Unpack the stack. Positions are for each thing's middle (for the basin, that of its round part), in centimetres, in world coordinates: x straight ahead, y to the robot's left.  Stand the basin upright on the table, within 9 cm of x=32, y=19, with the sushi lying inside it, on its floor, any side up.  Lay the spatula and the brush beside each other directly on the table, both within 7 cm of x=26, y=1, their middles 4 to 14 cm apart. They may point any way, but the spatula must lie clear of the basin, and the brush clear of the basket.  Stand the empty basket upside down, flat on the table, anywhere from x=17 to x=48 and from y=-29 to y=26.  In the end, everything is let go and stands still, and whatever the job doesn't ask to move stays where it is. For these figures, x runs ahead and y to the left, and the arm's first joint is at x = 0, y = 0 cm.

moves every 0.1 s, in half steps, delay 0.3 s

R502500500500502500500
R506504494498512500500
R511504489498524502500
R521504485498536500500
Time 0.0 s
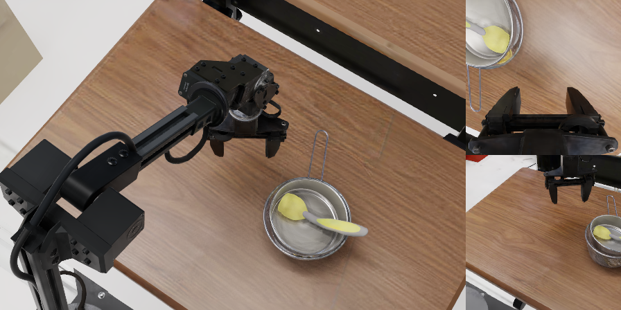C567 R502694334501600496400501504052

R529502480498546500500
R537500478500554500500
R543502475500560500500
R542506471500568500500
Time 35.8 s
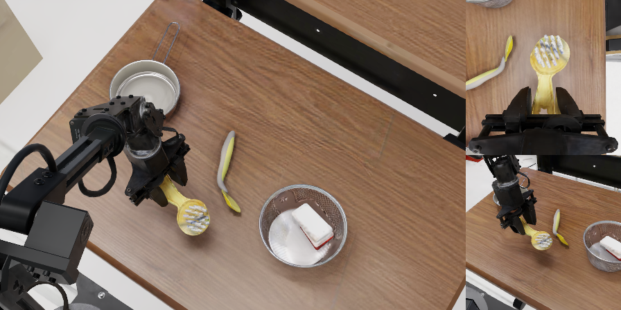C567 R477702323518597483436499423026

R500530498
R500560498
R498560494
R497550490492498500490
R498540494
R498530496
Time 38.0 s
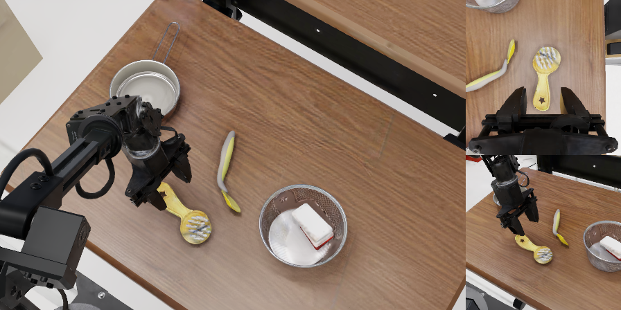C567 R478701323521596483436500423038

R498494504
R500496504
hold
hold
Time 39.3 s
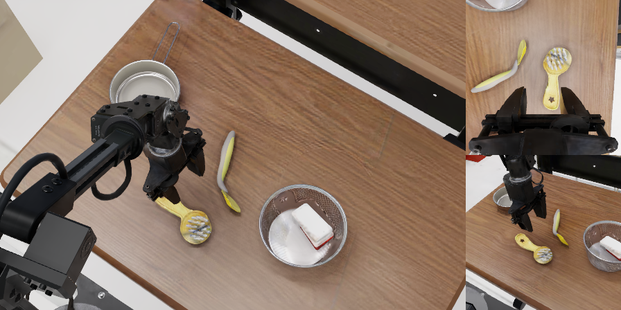C567 R486700325512599495436504423038

R618496463525520489500
R611494453521520485500
R595494450515518483500
R573494454511514485500
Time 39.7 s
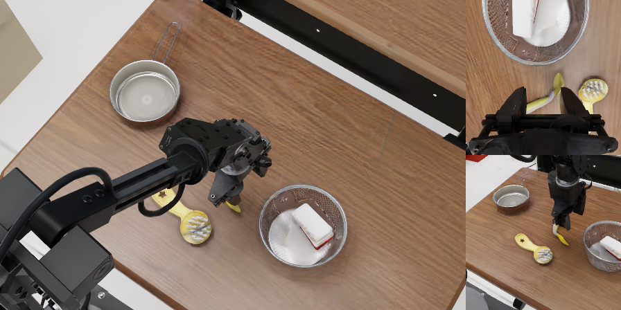C567 R507700323514598513430520431038

R546496467505510490500
R523500483502508496500
R510502495
R506502498
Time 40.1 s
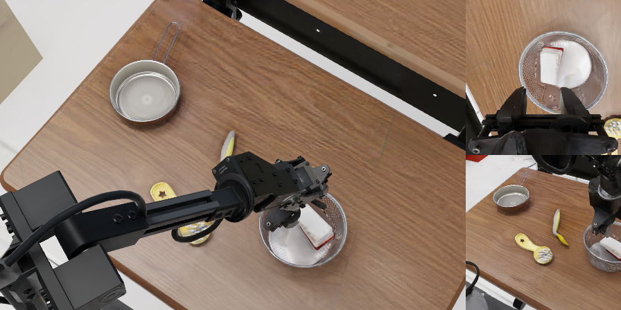C567 R522698315524595520427532439038

R506500498
R504500498
R504502498
R504500500
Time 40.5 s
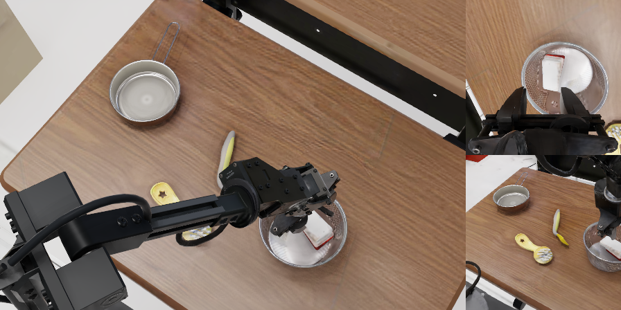C567 R522698315525595520427532440038

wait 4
R500530498
R498562496
R494560494
R488558493496500506500
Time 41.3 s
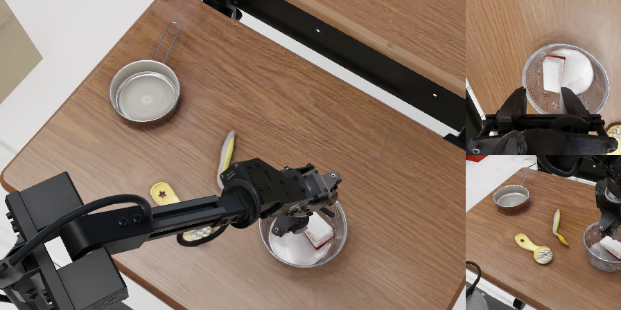C567 R524699315528594521428535441038

R492554496
R492542498
R492530500
R494516502496498506500
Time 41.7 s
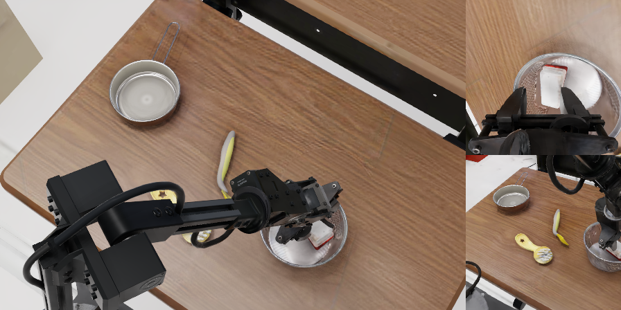C567 R525711315528594521427535441038

R492510502493498510500
R492506504493498510500
R494506502491496511500
R496504500494498506462
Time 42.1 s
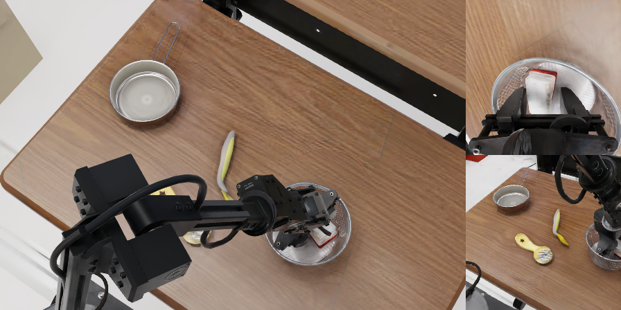C567 R524714315525595519425531441038

R496502502496496502462
R494502502498496502469
R496502502498496502469
R494502502498498502469
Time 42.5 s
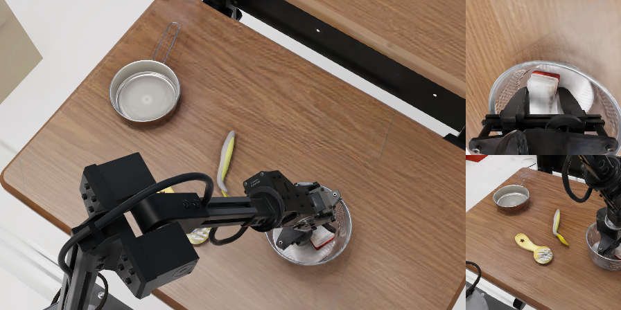C567 R525715315521596516424527441031

R492476498
R494450496
R494420492
R500386494
R506422498502498494490
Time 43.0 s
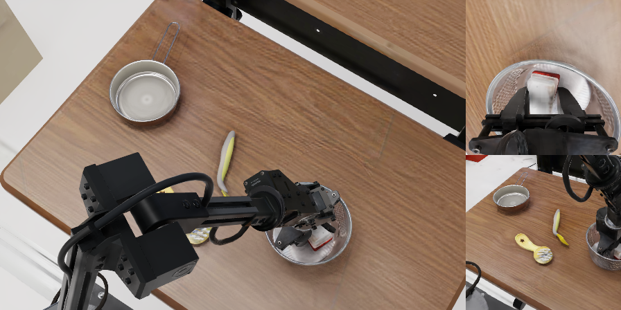C567 R522711314516598514423521439031

R508468502502500494490
R502494498
R500496498
R500496498
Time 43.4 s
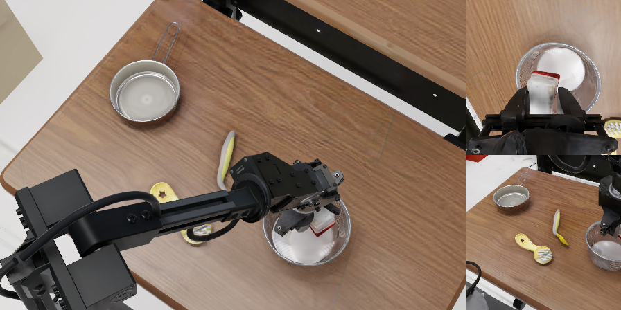C567 R523698314519597516425525439031

R502498496
R500498498
hold
R498500506500498500490
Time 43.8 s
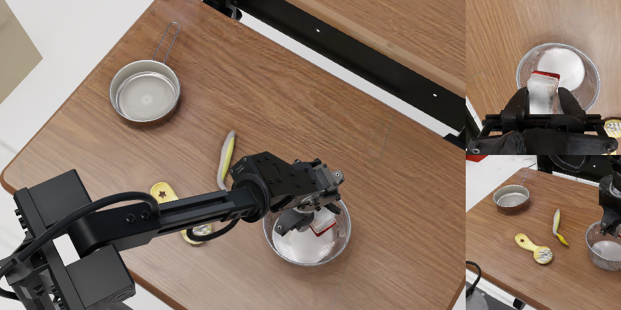C567 R523698314519597516425524439031

R490502527500492500490
R477504553500484500490
R463504580500476500490
R444510601500466500490
R424514613500462500490
R407514620500460500490
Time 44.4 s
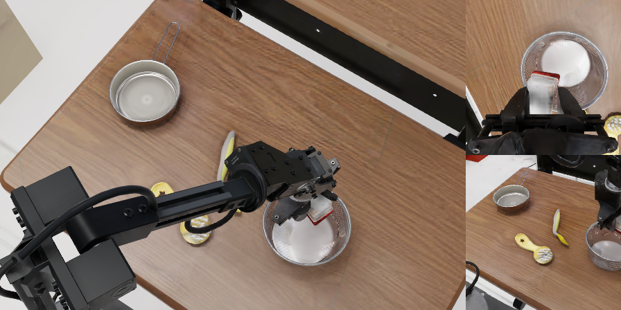C567 R518697324518597518431525432031

R391512619498456500490
R378514609498456500490
R369514598500458500490
R368516580500460500490
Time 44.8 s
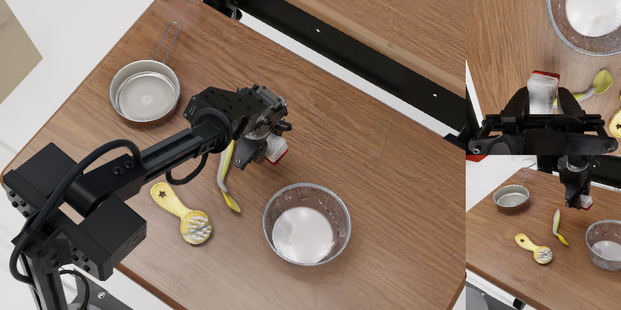C567 R500699347513597522451525417031

R373514563500464500490
R389512549500468500490
R414510533500476500490
R447506517500486500490
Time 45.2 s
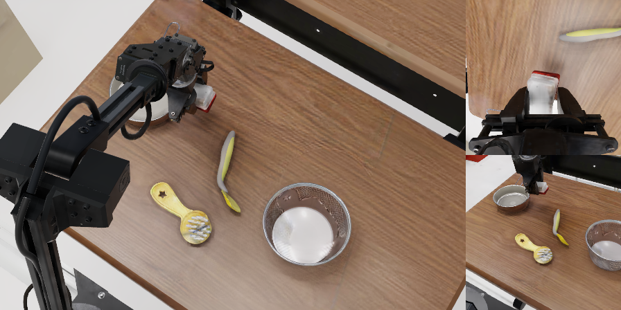C567 R476702361507597524473525407031

R476504507500492500490
R492502502
R496502502
R494502502
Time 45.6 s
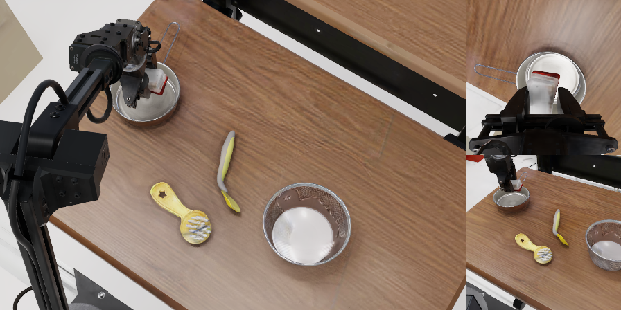C567 R467702365505597525480525405031

R494502502
R494502502
hold
hold
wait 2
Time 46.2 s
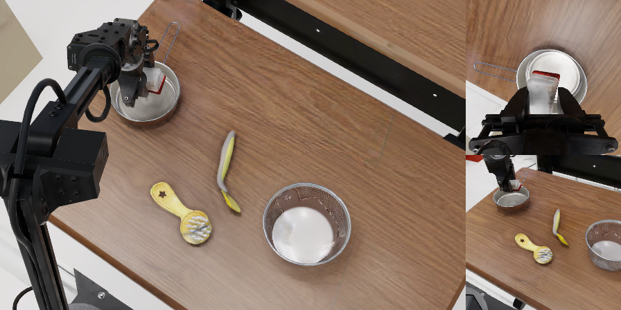C567 R467703365504597524481525405031

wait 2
R500528498
R502554496
R500558492
R499550488
R500532492
R500524492
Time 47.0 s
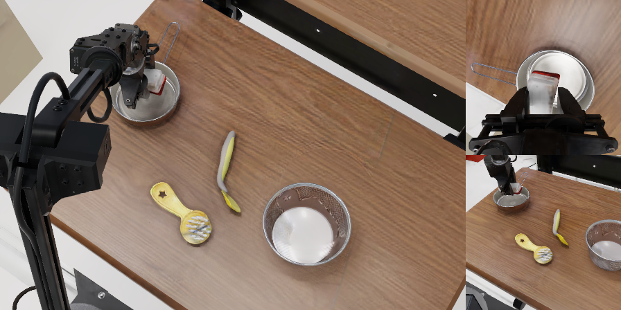C567 R467709366505597526481526405031

R500514492498502500514
R500508492498502500512
R500506492498500500509
R498504494
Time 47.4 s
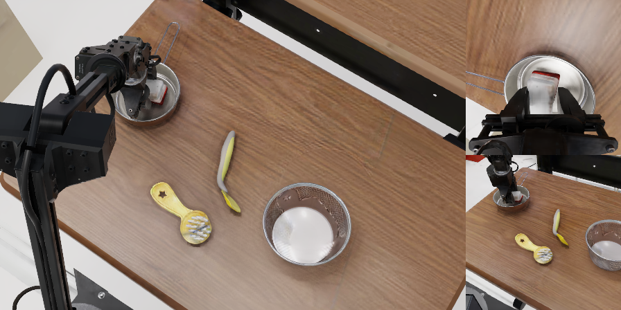C567 R467713366505597525481526405037

R500504494
R500504492
R500476498
R500446504
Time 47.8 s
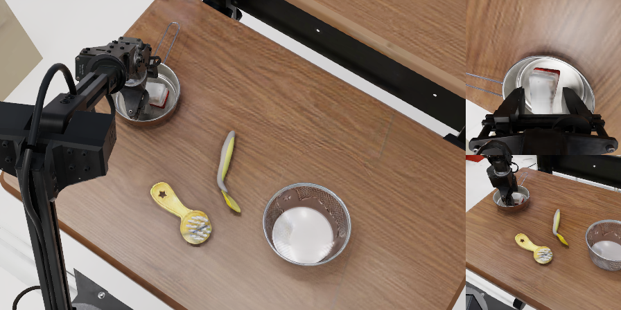C567 R467714365505597525481525405041

R500420504
R500396508
R501426510508500500500
R502468508
